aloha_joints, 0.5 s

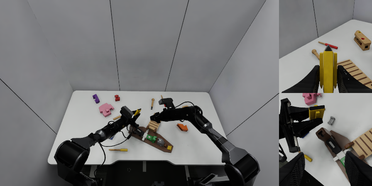R joints 30 86 -74 26 49 -5, 305 -50 269, 32 58 -74, 47 -78 -41, 52. L joints -24 92 -41 31 -32 -16, 371 56 195, 69 -65 -31, -70 -71 -7, 21. Camera -101 59 970, 63 -2 -77, 0 -100 2
[-0.428, 1.610, -0.718, 0.536, -0.564, -0.280, 0.21, 0.532, 1.505, -1.289, 0.452, 0.854, -0.084, 0.52]

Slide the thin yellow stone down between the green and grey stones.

[-0.498, 1.651, -0.682, 0.596, -0.755, -0.261, 0.00, 0.532, 1.505, -1.289, 0.452, 0.854, -0.084, 0.52]
